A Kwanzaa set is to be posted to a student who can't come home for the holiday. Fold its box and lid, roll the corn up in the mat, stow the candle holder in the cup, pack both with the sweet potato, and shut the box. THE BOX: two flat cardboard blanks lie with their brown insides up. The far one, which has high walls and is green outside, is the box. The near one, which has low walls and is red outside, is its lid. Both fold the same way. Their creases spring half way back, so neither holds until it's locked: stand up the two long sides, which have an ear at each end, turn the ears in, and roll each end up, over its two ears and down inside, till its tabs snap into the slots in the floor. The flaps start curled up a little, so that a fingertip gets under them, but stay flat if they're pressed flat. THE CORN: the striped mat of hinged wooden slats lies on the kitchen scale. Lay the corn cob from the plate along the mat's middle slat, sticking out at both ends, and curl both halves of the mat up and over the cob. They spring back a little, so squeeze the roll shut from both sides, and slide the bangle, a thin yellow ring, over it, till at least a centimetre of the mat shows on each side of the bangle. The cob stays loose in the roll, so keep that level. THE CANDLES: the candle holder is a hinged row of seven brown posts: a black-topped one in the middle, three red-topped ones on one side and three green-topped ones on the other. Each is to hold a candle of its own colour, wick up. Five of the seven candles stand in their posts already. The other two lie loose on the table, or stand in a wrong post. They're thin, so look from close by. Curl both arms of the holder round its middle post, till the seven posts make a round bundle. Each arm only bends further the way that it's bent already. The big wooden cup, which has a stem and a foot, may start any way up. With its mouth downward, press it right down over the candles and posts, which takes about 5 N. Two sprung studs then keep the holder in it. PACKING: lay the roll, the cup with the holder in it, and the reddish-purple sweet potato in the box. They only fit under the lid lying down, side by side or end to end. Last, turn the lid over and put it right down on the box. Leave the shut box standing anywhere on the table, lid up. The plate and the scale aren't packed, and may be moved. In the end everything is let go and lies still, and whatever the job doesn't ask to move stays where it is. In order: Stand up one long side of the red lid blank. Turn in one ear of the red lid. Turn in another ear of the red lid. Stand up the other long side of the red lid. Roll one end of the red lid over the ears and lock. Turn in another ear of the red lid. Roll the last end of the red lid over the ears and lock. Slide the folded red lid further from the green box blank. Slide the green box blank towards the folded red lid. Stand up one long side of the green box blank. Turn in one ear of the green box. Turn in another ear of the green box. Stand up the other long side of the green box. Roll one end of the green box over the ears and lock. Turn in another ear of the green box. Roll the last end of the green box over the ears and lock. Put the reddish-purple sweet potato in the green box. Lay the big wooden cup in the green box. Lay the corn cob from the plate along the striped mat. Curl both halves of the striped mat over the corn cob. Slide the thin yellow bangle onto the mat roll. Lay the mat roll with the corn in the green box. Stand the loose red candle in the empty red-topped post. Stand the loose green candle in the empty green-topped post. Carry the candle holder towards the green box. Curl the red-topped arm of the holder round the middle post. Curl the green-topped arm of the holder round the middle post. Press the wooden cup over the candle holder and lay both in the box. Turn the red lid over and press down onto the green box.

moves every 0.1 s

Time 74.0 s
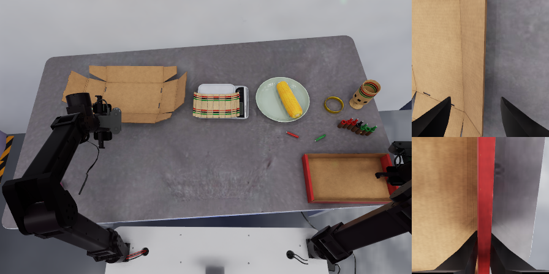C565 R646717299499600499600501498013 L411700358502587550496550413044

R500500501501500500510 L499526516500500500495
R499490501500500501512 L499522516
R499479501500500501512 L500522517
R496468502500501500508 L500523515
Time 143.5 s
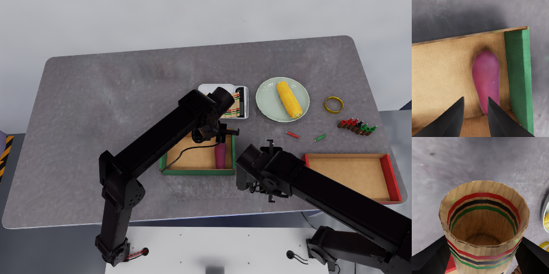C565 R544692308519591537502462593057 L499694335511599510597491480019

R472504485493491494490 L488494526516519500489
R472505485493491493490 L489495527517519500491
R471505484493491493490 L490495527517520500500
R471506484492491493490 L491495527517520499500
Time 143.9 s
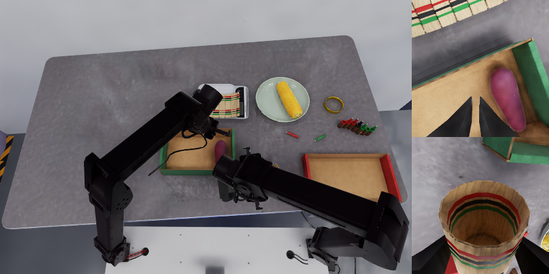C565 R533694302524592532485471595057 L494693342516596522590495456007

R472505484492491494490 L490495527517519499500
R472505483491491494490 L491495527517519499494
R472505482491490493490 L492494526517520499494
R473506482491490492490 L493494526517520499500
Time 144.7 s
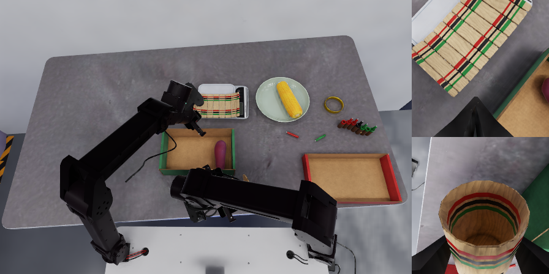C565 R511702293535591523459493591057 L486692358535584541560514421000

R481522493494494496490 L493494524517519499500
R483526496495495497490 L493494524517519499500
R482528498496496498490 L493494524516520498500
R488524498497498499490 L492496523516520498500
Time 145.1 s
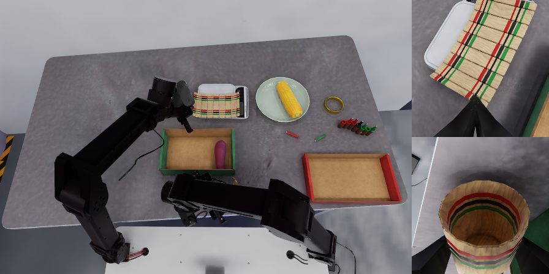C565 R505712292538590521453499588057 L483690365547576546541527413000

R495518497 L492498522516520499500
R499509497 L492499521516520499500
R499504497 L492499521516520499500
R499501497 L493498520515518499500
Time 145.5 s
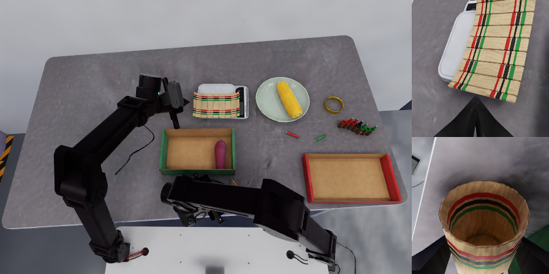C565 R505715292538590521453500588057 L480692371557569545523539411000

R499501497 L495497518514516499500
R499501497 L497497515512513499500
R500501497 L499497510508508499500
R500501497 L499497509507507500500
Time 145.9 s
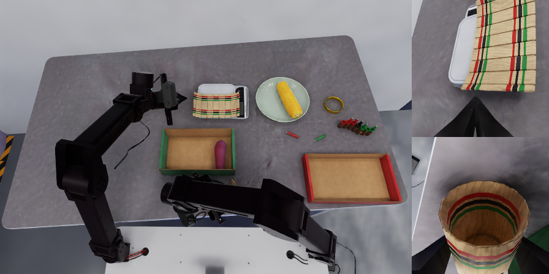C565 R504715292538590521453500588057 L478692375565563543509550414000

R500501497 L498497509507507500500
R500501497 L497499509507507500500
R499501497 L496500509506507499500
R499501497 L497500509506507499500
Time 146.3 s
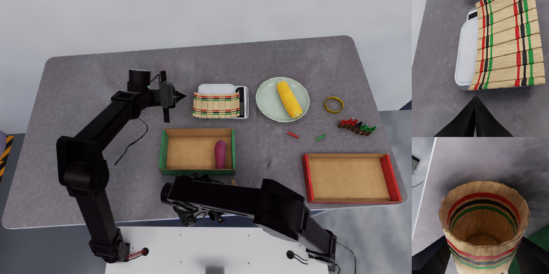C565 R504715292538590521453500588057 L477692378568560541502555416000

R500501497 L497499508505506500500
L499499505503503500500
L500499502
hold
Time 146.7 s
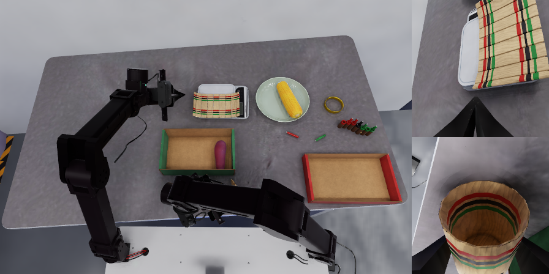C565 R504715292538590521453500588057 L476692379571558540499558418000

L501499502
L501499502
hold
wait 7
R500500500499500500506
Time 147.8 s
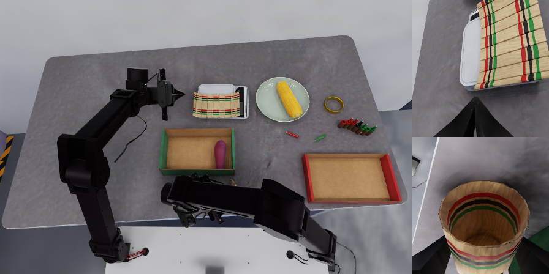C565 R504715292538590521453500588057 L476692379571558540499558419000

R500499500
R500499500499500500514
R500499502500500499507
R501498504
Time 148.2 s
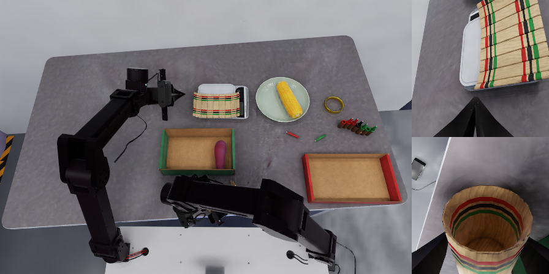C565 R504716290538591517453503588065 L476692379571558540499558419000

R502496506503499499500
R502496506503499499500
R501496505
R501496504502500500510
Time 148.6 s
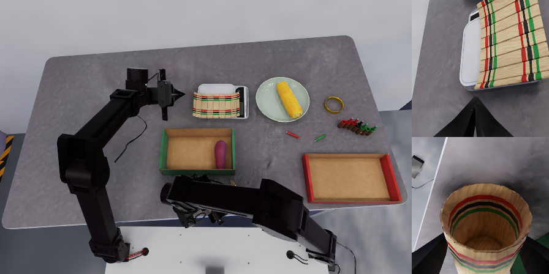C565 R504715291539590518453502588065 L476692379571558540499558419000

R501497503501500500510
R501476500501500500508
R501454497
R507448501501504502500
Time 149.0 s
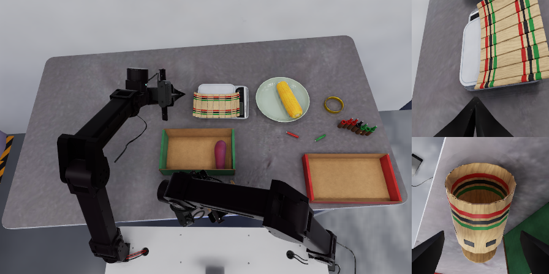C565 R504704291537591520453500588073 L476692379571558540499558419000

R515456507502508504500
R523472516503513506500
R525482522504516508500
R518492518503512507500
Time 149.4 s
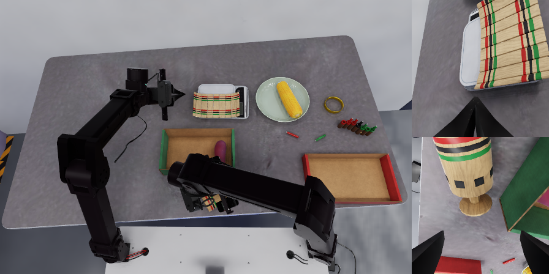C565 R512693298533593518466494594073 L476692379571558540499558419000

R516497519503513508500
R518498523504515510500
R514498519503512509500
R514499520504512509500
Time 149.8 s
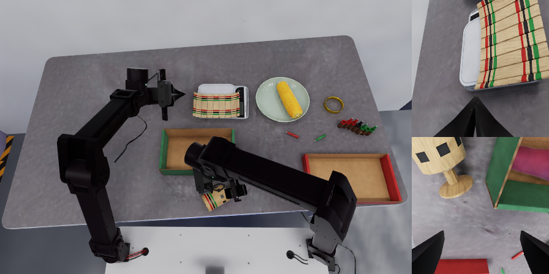C565 R519692305528594517481488597073 L476692379571558540499558419000

R517501521504514510500
R514500519504512509500
R514501521504513509500
R516502523504514511500
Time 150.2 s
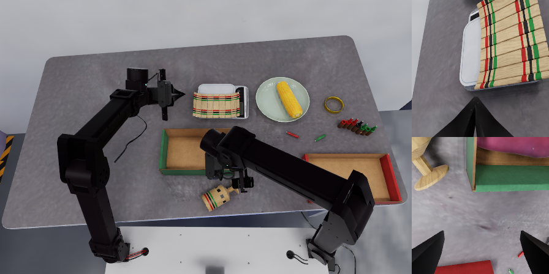C565 R527693312521596517499483599073 L476692379571558540499558419000

R513501519504512509500
R514500521505512509500
R516501524505514511500
R514500521504512509500
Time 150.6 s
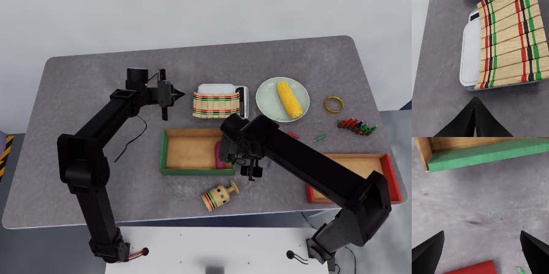C565 R535693320515597518518480596073 L476692379571558540499558419000

R514499522505512510500
R515500524505514511500
R513499521504512509500
R513500522505512509500
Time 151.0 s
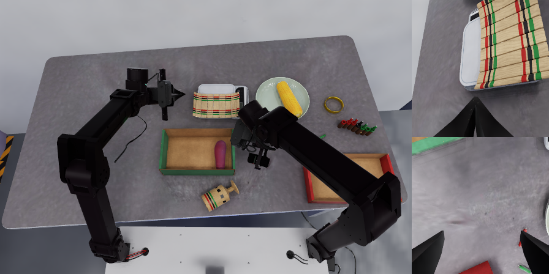C565 R541693327510597520533478592073 L476692379571558540499558419000

R516500524505514512500
R514499522505512509500
R514498524505512509500
R516499526505514511500
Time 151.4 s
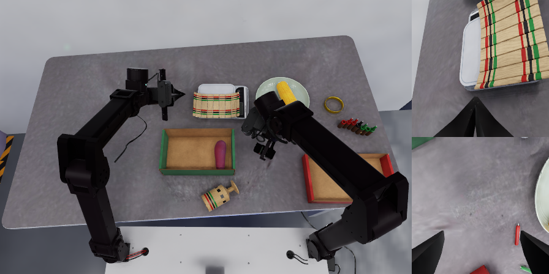C565 R549693335502597523550479584073 L476692379571558540499558419000

R513499523505512510500
R514499524506512509500
R515500527506513511500
R514500523505512509500
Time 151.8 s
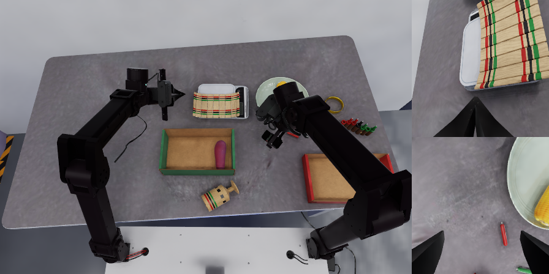C565 R556694343497596528565481573073 L476692379571558540499558419000

R515499524505513509500
R516498528506514512500
R514498525505511509500
R515498525506512509500
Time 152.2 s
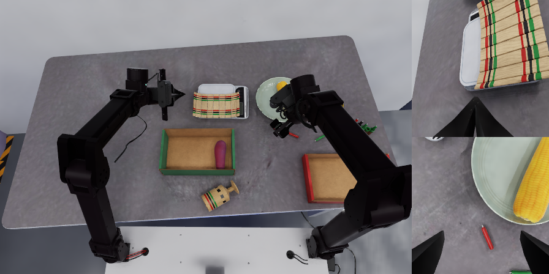C565 R563694350492594532578485561073 L476692379571558540499558419000

R516498528506514511500
R515498525506512509500
R515497524506511508500
R513497524506511509500
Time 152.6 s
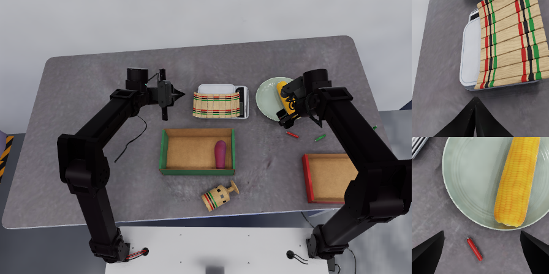C565 R570694357489592538587491548073 L476692379571558540499558419000

R516498525505512509500
R508498518504507506500
R505498515504506505500
R505498515504506505500
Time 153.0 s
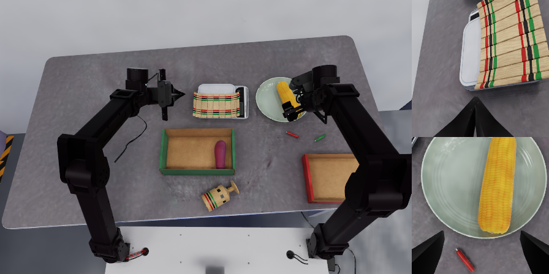C565 R574694362487590541592495539073 L476692379571558540499558419000

R508498515504506505500
R506498514504505505500
R505498513504504504500
R504498512504504504500
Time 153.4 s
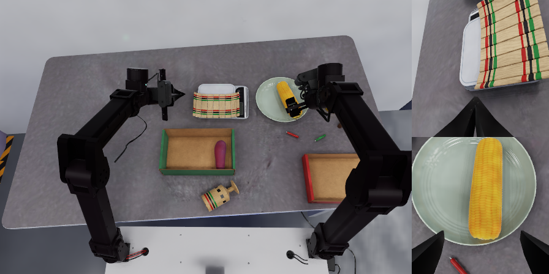C565 R577694365486589544594498533073 L476692379571558540499558419000

R504497512504504503500
R504497512503504503500
R503498511503503503500
R501499508503502502500
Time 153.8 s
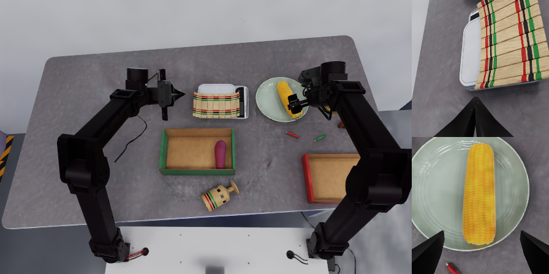C565 R578694367486588545596500529073 L476692379571558540499558419000

R499498506503501502500
R499499506
R499498505
R499498505
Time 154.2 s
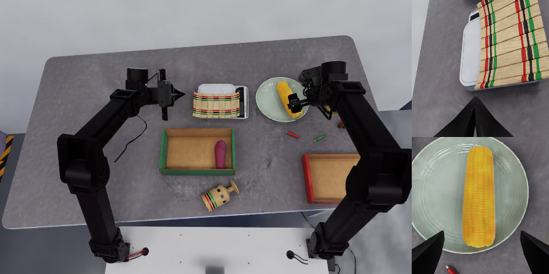C565 R578694368486587547596500529073 L476692379571558540499558419000

R499499504
R500500502
hold
hold
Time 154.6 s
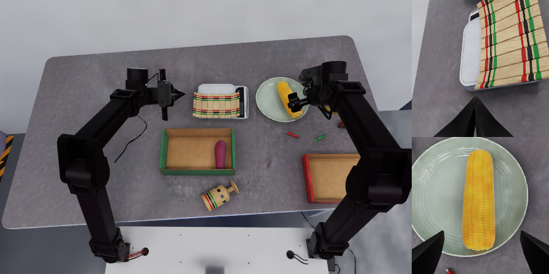C565 R578694369485587548596501529073 L476692379571558540499558419000

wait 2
R497514507
R495527513
R495524511
R495520512500501499500
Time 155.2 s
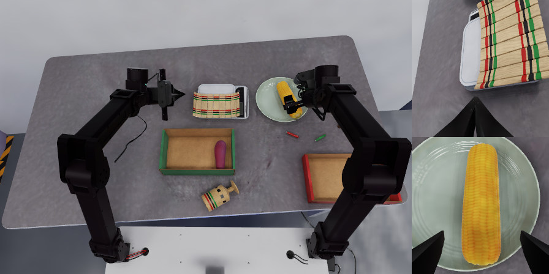C565 R577702371484587546596502529073 L476692379571558541499558419000

R496519514
R496522513501502499500
R497517511
R498513510
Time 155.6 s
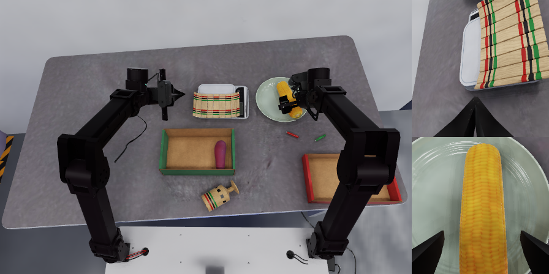C565 R575710376485587547596502527074 L476692379571558541499558419000

R499511508
R500507506
R500505506
R499505506
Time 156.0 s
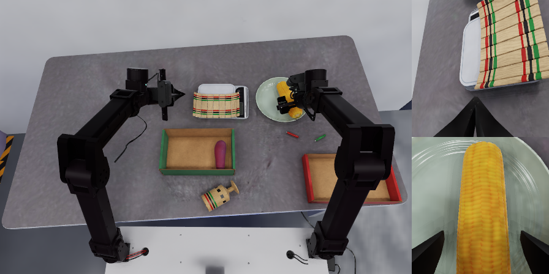C565 R575713378485587547596502527074 L476692379571558541499558419000

R499506505
R499506505
R499505506
R500504505
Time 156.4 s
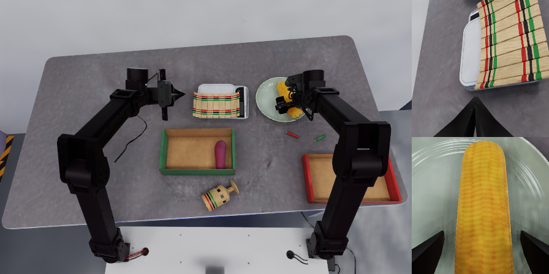C565 R574715379485587547596502527074 L476692379571558541499558419000

R500501503500500499481
R501500501500500499481
R500499501500500499488
R500500500
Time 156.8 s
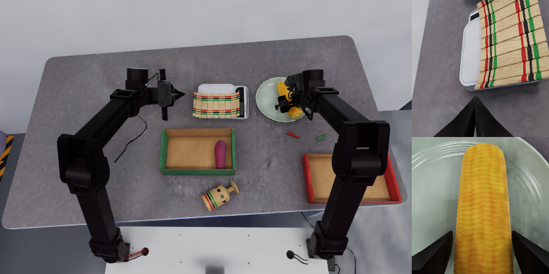C565 R574716380485587548596501527057 L476692379571558541499558419000

hold
hold
R500500500500500499478
R500500500500500499478
R500500500500500500487
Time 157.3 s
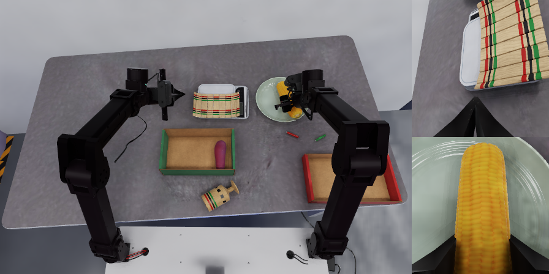C565 R574716380486587548596501527041 L476692379571558541499558419000

R500500500500500500494
R500500500500500500494
R500500500500500500494
R500500500500500500504
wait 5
R500477499
R500454499
R488448499501502500500
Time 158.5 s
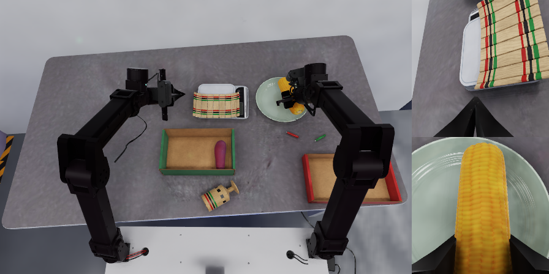C565 R574706380486587548596500526041 L476692379571558541499558419000

R477457498501503500500
R466480494498504501500
R464489495499505501500
R467492497500506501500
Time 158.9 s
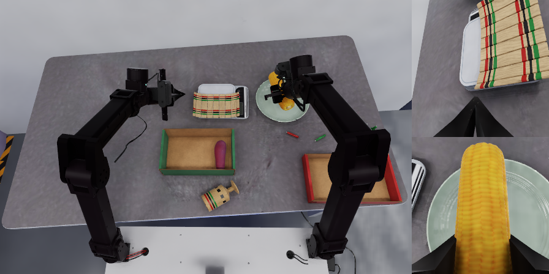C565 R561698378488587547597501523041 L476692379571558541499558419000

R467493499501507501500
R466494499501507500500
R464496499501507500500
R476499499500505500500
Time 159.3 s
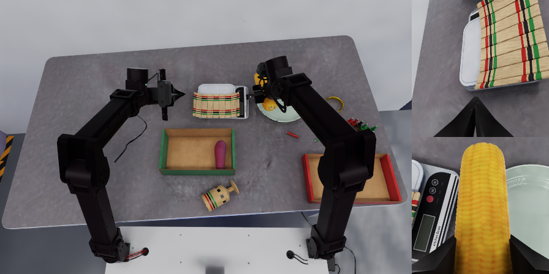C565 R547697377490587548598501518041 L476692379571558541499558419000

R477500499500506500500
R473499500500507500500
R464499499501506501500
R475500498500505501500
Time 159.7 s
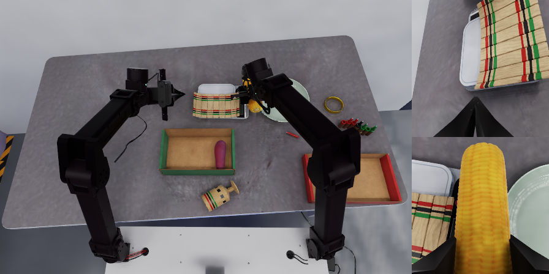C565 R535697376492587549599502513041 L476692379571558541499558419000

R478499499500506500500
R474499500501507499500
R464499498501506500500
R475500498500505500500
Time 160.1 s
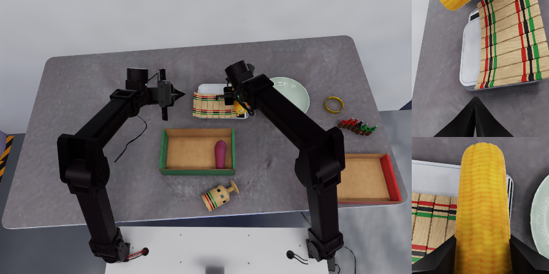C565 R524697375494587549600502508041 L476692379571558541499558419000

R479500499500506500500
R475499500500507499500
R465500498500507499500
R475501496500505499500
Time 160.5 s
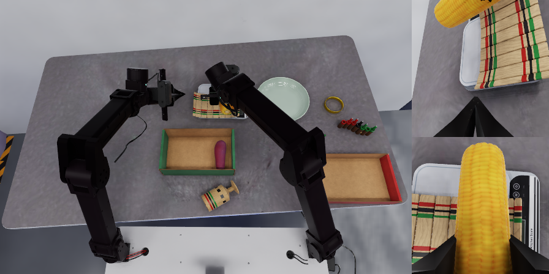C565 R512696374497587549600502503041 L476692379571558541499558419000

R483506497500505499500
R485509501500505499500
R483510501500505499500
R486508498500503499500
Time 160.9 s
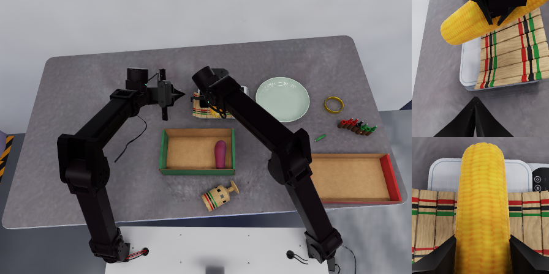C565 R505699374499587549600502499041 L476692379571558541499558419000

R496509499501503499500
R503510502501503499500
R503510503
R502507504
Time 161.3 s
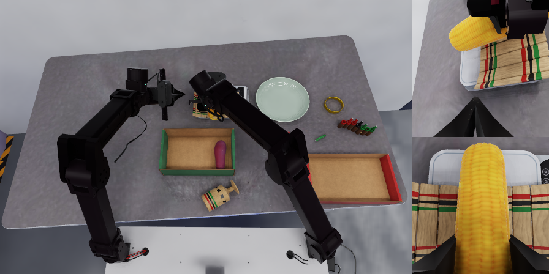C565 R503703373499588548600502497041 L476692379571558541499558419000

R503509504
R503509503
R503508504
R503508504
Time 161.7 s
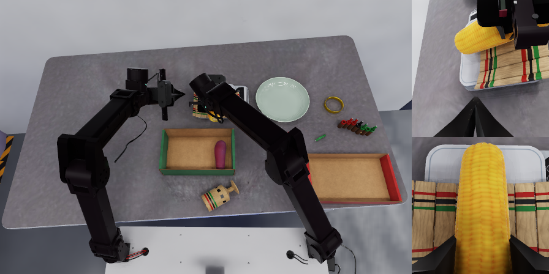C565 R503706373499587549600502497041 L476692379571558541499558419000

R503505503
R503504502
R503503502
R503502501
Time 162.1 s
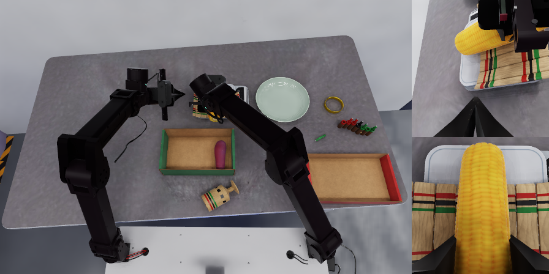C565 R503706373499587549600502497041 L476692379571558541499558419000

R503502501
R503502502
R503502501
R503502501
R502501501
R502501500
R502501500
R502501500
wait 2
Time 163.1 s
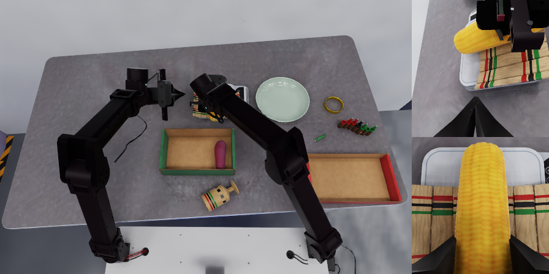C565 R504707374500587550600502496041 L476692379571558541499558419000

hold
hold
R500501499500500500514
R500501499500500500513
R500500499500500500509
